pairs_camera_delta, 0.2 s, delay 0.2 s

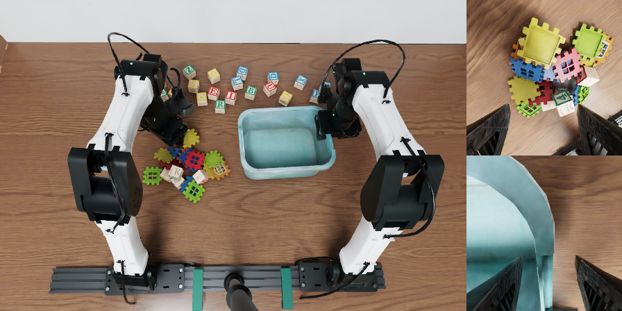R 266 -54 867, -2 38 93, 100 -7 5, 57. L -170 -45 843, 13 49 86, 78 49 -39, 69. Camera 893, 2 -35 -94

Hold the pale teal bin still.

R: position x=+0 y=+3 z=-2 rotation rx=+1.4 ry=+0.1 rz=+0.6 grip=-1 | L: position x=-13 y=-27 z=+27 rotation rx=-1.3 ry=+11.1 rz=+16.0 grip=-1
